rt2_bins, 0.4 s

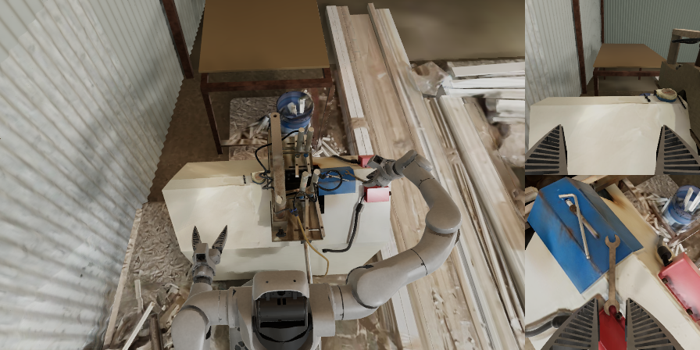R 580 -461 25, 28 21 -94, 80 -60 10, 34. L 338 254 120, 93 -2 -37, -1 -100 1, 117. Camera -101 31 1326, 49 0 -87, -3 -100 -2

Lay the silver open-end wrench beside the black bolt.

0 128 128 127 128 128 128 178 128 128 128 128 128 128 6
